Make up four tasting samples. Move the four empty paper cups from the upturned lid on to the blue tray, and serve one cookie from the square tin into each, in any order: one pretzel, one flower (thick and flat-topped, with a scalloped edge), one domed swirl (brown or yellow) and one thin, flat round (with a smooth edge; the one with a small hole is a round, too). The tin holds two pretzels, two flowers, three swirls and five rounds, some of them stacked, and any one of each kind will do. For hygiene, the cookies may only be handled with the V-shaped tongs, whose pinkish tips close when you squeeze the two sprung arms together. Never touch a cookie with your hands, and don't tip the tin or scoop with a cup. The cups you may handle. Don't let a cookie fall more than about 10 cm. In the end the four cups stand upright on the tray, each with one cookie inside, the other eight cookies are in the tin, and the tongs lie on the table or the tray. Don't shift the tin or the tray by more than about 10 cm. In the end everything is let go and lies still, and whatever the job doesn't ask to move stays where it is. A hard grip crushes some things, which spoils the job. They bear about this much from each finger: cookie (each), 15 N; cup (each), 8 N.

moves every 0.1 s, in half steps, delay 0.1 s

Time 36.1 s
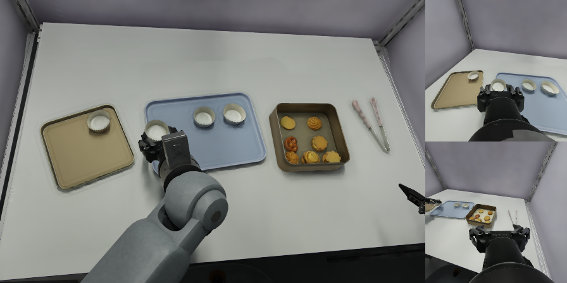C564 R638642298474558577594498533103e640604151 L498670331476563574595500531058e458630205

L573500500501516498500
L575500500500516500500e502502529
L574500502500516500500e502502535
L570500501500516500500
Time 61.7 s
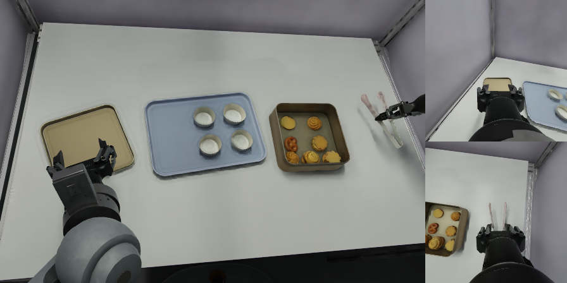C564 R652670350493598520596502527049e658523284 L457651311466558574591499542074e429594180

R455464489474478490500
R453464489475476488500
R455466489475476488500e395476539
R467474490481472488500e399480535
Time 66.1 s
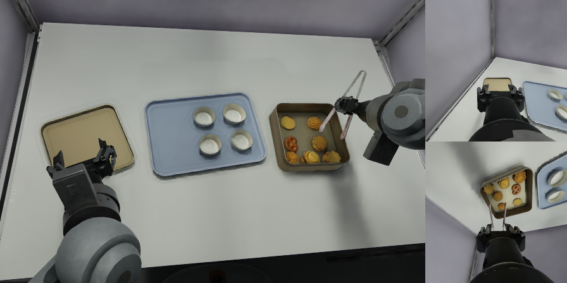C564 R609651345517579559404501526049e630508289 L457651311466558574591499542074e429594180

R492504488503488499500
R490500492504486500500e525512501
R496502494503492499500e528512500
R500504494
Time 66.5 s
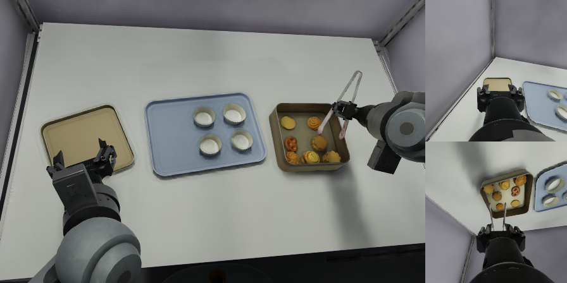C564 R608651344513578562402501519049e631509289 L457651311466558574591499542074e429594180

R496502499
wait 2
R496522499
R497542497
R499556497e515560529
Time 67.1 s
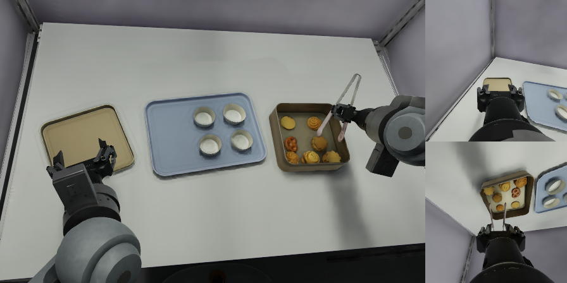C564 R608655343513578562402501519049e633513291 L457651311466558574591499542074e429594180

R500556500e522566526
R502548501
R499536502
R500518504500500500490
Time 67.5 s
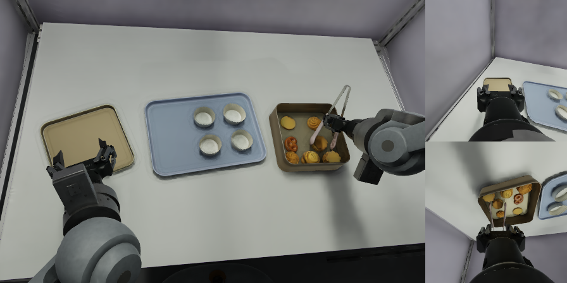C564 R608664343513578561402501519049e635522295 L457651311466558574591499542074e429594180

R499506504e529520498
R499500504500500500488e529514496
R500502500499502502492
R498500499500500500494
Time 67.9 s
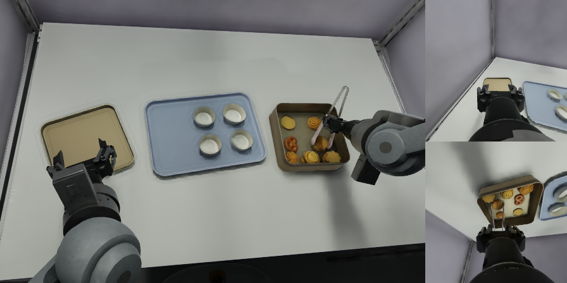C564 R608665343513578562402501519041e638525295 L457651311466558574591499542074e429594180

R500500500500500500495
R502500501500500500495
R502480501500500500505
R500462500
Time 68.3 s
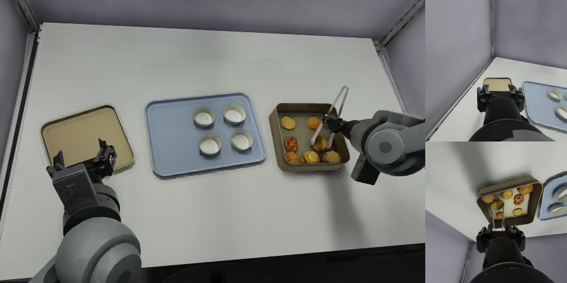C564 R608665343513578561402501519041e638524295 L457651311466558574591499542074e429594180

R498444499
R498438499e541464466
R497444501e546474468
R496456500
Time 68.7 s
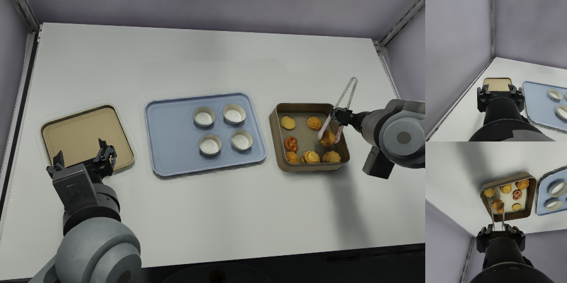C564 R608653343513578561402502519041e643518290 L457651311466558574591499542074e429594180

R494476498
R496490499
hold
hold
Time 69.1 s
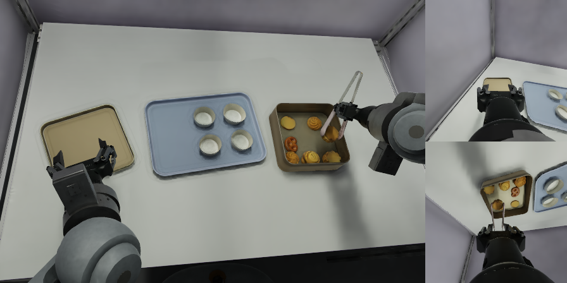C564 R608650343513578562402501519041e645515288 L457651311466558574591499542074e429594180

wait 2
R477500504500496500500
R455500506500492500500
R436500512500488500500
R430502514500486500500e480520518
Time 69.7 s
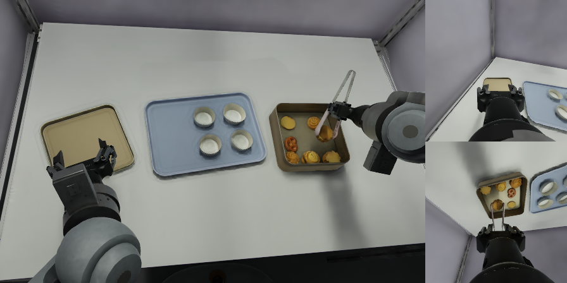C564 R600650344510578562401501514041e642516290 L457651311466558574591499542074e429594180

R425502517502484501500e484526520
R426502515502486501500
R427502513500486500500
R424500514500486500500
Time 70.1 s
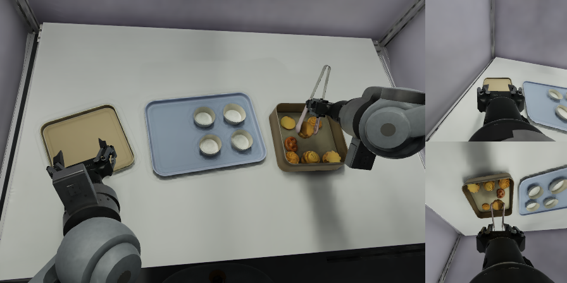C564 R586650346503578563400501504041e638520293 L457651311466558574591499542074e429594180

R426500515502486501500e483528517
R426500515502486501500e489534517
R427504513499486502500
R423500516500486500500
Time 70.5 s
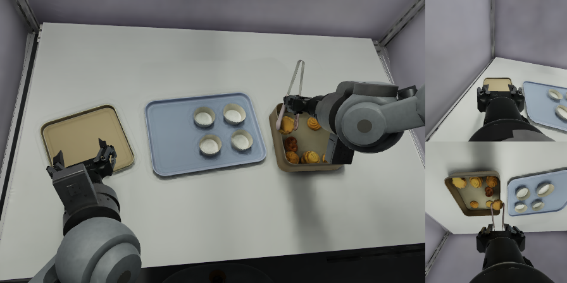C564 R571651348497578562400501494041e633524296 L457651311466558574591499542074e429594180

R423500516502486501500
R424500514502486501500e483534517
R427502513500484500500e490540515
R425502512499486502500
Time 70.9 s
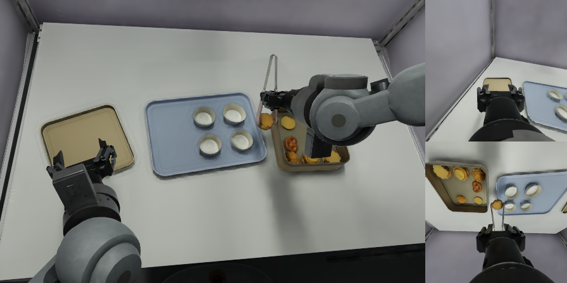C564 R557651350491578562401502483041e626528299 L457651311466558574591499542074e429594180

R423500516502486501500
R422500513502486501500
R424500514502486501500e484540513
R426498515502486501500e491548514
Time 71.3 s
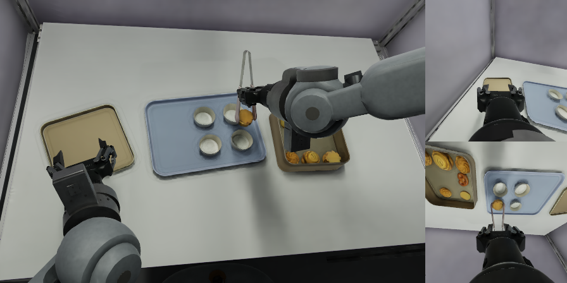C564 R544651352485578561403502474041e621531301 L457651311466558574591499542074e429594180

R427502511499488502500
R429500514499488502500
R453498510502492501500e493534508
R464502510502494501500e502544507
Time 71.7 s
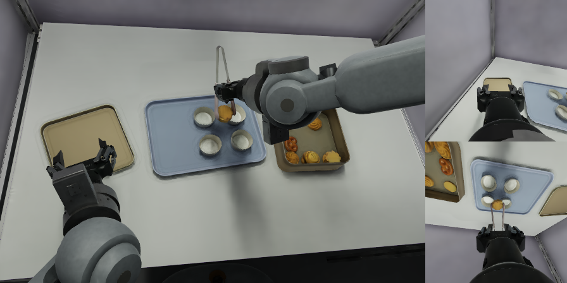C564 R530651354479578560406501466041e617538303 L457651311466558574591499542074e429594180

R462510505497494501500
R461506507499494502500
R469508508502494501500e496534505
R479514505e502542505
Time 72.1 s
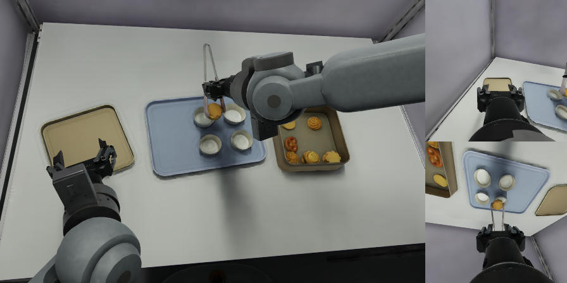C564 R523652355477578558408501461041e616544304 L457651311466558574591499542074e429594180

R484518503499498502500
R486512503
R490506503
R493508502e504522501
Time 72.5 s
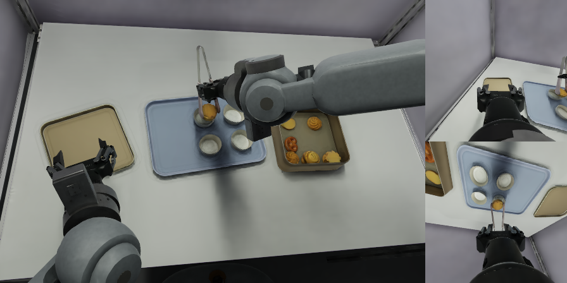C564 R520655355475578558408501460041e616550305 L457651311466558574591499542074e429594180

R497510503e506526500
R499516502
R499512504
R497510503
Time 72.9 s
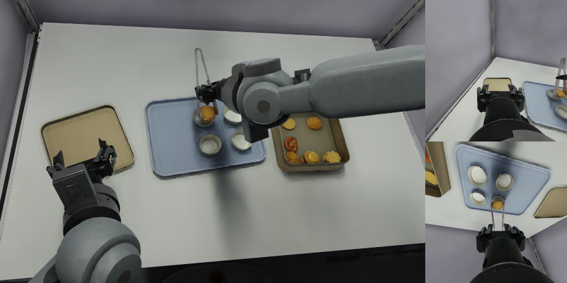C564 R520656355475578558409501460041e616552305 L457651311466558574591499542074e429594180

R497506501
R499504502
hold
hold
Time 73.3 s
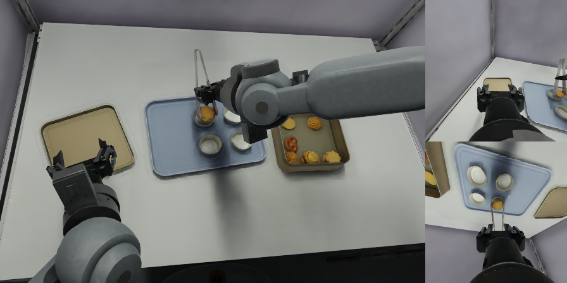C564 R520657355475578558409501460041e616553305 L457651311466558574591499542074e429594180

R496500505
R493500508
R494502504500498500514
R497502501500498500506
hold
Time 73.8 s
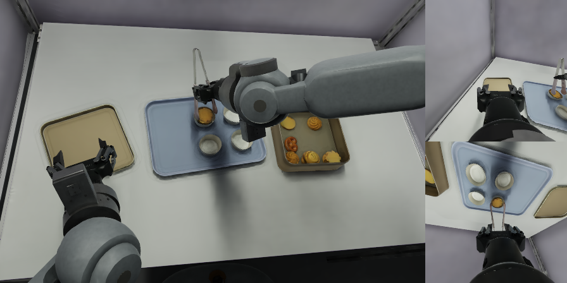C564 R519657356475577558409501459051e615553305 L457651311466558574591499542074e429594180

hold
hold
hold
R500500500500500500507
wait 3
R516488497500508500490
R532474495500514500490
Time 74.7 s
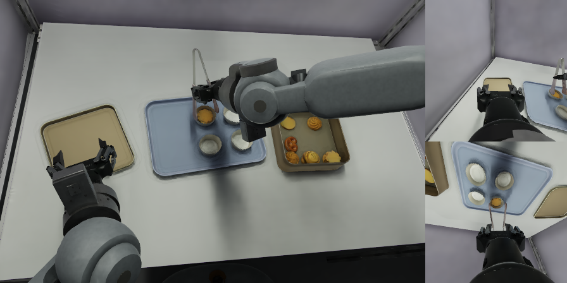C564 R520657356476577559408501461048e617552305 L457651311466558574591499542074e429594180

R545468489500516500494
R554470486500518500500
R562482483498518499500
R560490482497518501500
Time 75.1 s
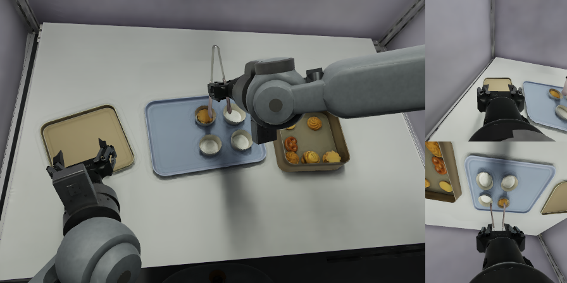C564 R531652354485578561404502473044e622550304 L457651311466558574591499542074e429594180

R562496483499518502500
R565498482500516500500
R565498480498516499500
R565498480498518499500
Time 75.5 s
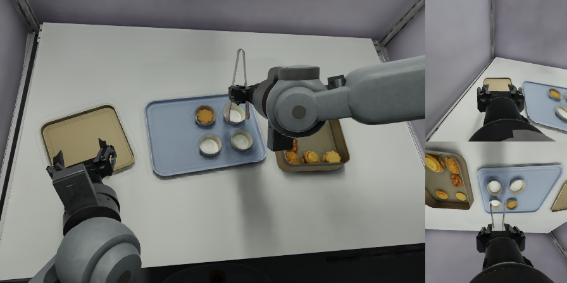C564 R545651352492578562401501486044e630549303 L457651311466558574591499542074e429594180

R565498482500518500500
R565500480500518500500
R567500481500518500500
R565500480500516500500
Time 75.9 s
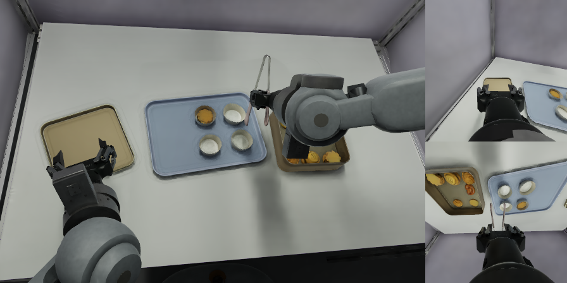C564 R558651349501578563400501500044e636548301 L457651311466558574591499542074e429594180

R565500480498516499500
R565498482498518499500e526478488
R565498482500518500500e524478488
R562498483500516500500
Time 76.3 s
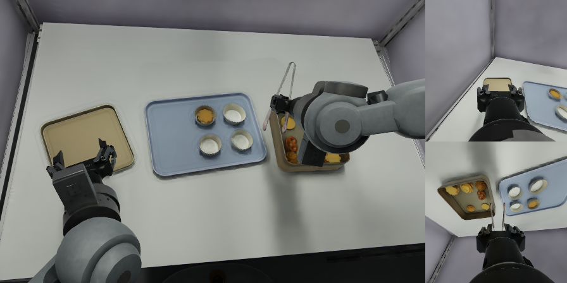C564 R571651346509578562401501512044e642547299 L457651311466558574591499542074e429594180

R539500487500510500500
R531498490500508500500
R532498489500508500500
R533498491500508500500
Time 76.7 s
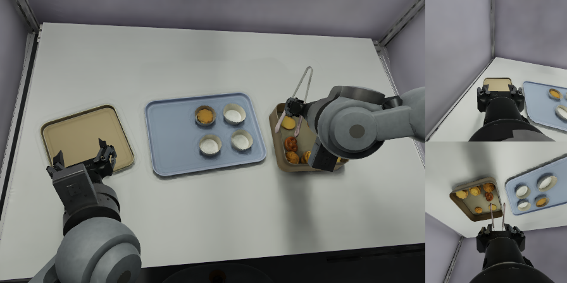C564 R579651344513578561402501519044e646546297 L457651311466558574591499542074e429594180

R524500492500506500500
R522498493500506500500
R520498493500506500500
R515498493
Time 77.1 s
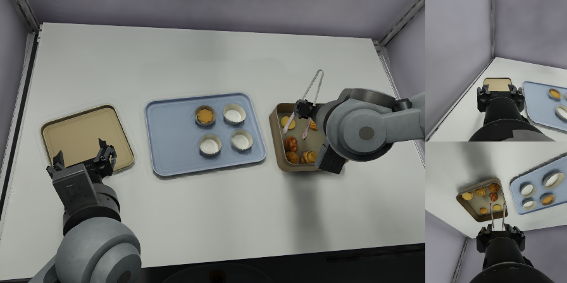C564 R584651343516578561403501524044e649545296 L457651311466558574591499542074e429594180

R508500495
R508498497500502500500
R510498497500504500500
R512498496
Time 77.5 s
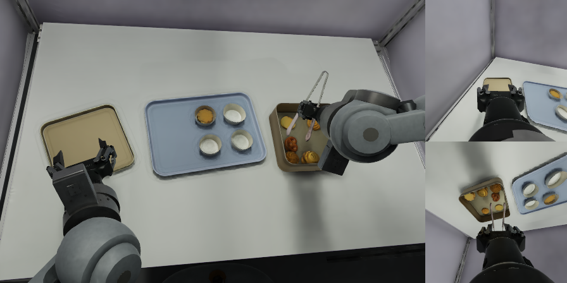C564 R586651342517578560403501526044e650545295 L457651311466558574591499542074e429594180

R512500496500504500500
R508500495
R503500497
hold
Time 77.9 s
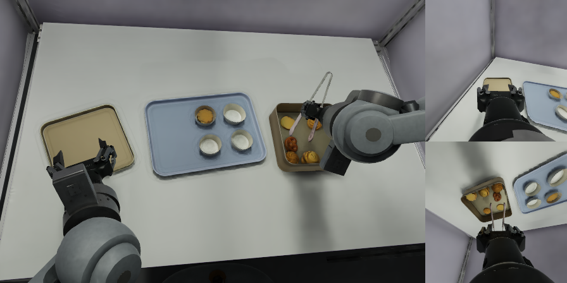C564 R588651342518578560404501527044e651545295 L457651311466558574591499542074e429594180

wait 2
R499520497
R500542496
R500558496
R501560498
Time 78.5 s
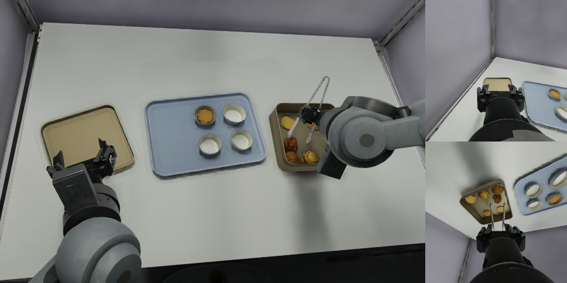C564 R588657341518578560404501527044e650549296 L457651311466558574591499542074e429594180

R500548500
R502536501
R499518502500500500492
R499506502500500500492
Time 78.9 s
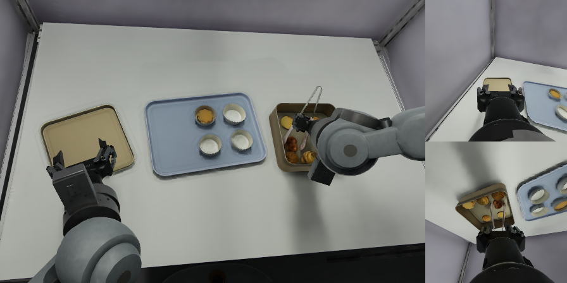C564 R588664341518578560404501527043e648553297 L457651311466558574591499542074e429594180

R497500501500500500489
R497500501500500500491
R497500501500500500493
R500500500500500500494
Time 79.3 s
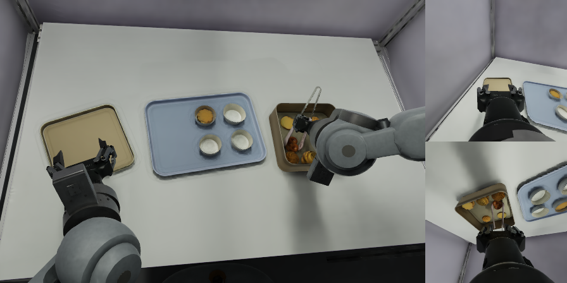C564 R588665341518578560404501527038e648553297 L457651311466558574591499542074e429594180

R500500500500500500494
R500480500500500500504
R500460500
R497442501
R498436499
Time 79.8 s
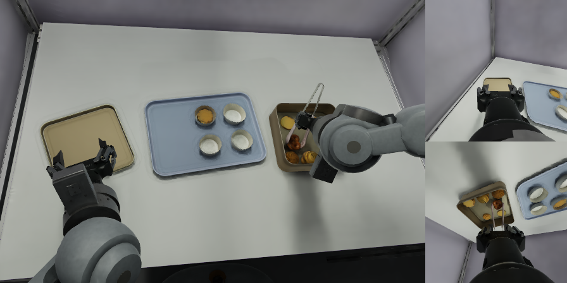C564 R588659341518578560404502528038e649550296 L457651311466558574591499542074e429594180

R498444499
R498456499
R501478498
R500492500
